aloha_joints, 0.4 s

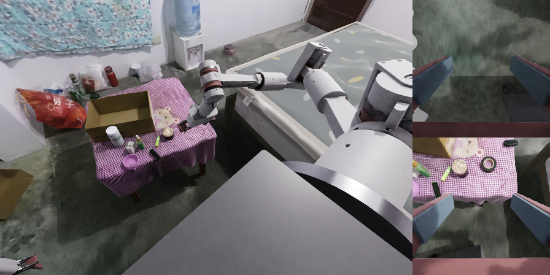R joints 165 -44 -155 -122 59 104 80, 516 -350 187, 47 -13 -87, -27 -96 -1, 78. L joints -100 -85 105 -96 -8 103 -16, 536 386 -43, 2 -2 -100, -1 -100 2, 78. Torso joints 291. Base. Head -42 51. Camera 99 -38 781, 46 -41 -79, -67 -74 0
[-1.740, -1.491, 1.840, -1.672, -0.137, 1.791, -0.279, 1.00, 2.887, -0.765, -2.703, -2.121, 1.024, 1.823, 1.403, 1.00, 0.291, 0.000, 0.000, 0.000, -0.730, 0.892]

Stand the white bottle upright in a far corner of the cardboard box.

[-1.740, -1.492, 1.840, -1.672, -0.138, 1.791, -0.279, 1.00, 2.887, -0.765, -2.703, -2.121, 1.024, 1.823, 1.403, 1.00, 0.291, 0.019, -0.001, 0.036, -0.730, 0.891]
